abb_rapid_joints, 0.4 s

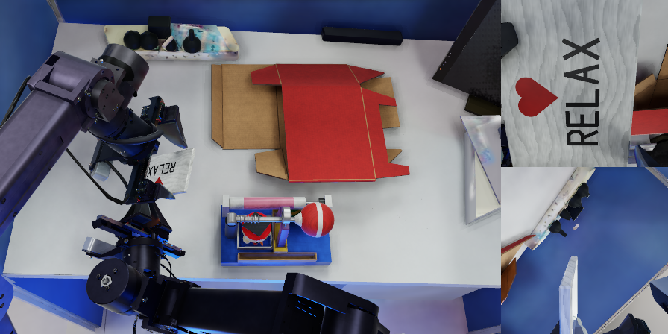R joints 74 129 77 30 68 -109, 300 134 131, 99 7 -14, 7 62 78, 6. L joints -23 108 103 -77 27 -106, 325 83 183, -7 -50 -87, 99 -15 0, 87. Camera 6 4 868, 43 -5 -90, -1 -100 5
T_ROB_R: MoveAbsJ [73.6,128.5,77.0,30.2,68.0,-108.5], vmax, fine, tool0;
T_ROB_R: g_MoveTo 6.3;
T_ROB_L: MoveAbsJ [-23.5,108.5,103.2,-76.5,27.5,-106.2], vmax, fine, tool0;
T_ROB_L: g_MoveTo 86.9;

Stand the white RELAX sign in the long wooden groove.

T_ROB_R: MoveAbsJ [74.7,126.2,75.3,25.2,68.3,-104.4], vmax, fine, tool0;
T_ROB_R: g_MoveTo 0.0;
T_ROB_L: MoveAbsJ [-20.8,110.5,114.6,-85.6,27.8,-101.2], vmax, fine, tool0;
T_ROB_L: g_MoveTo 83.2;
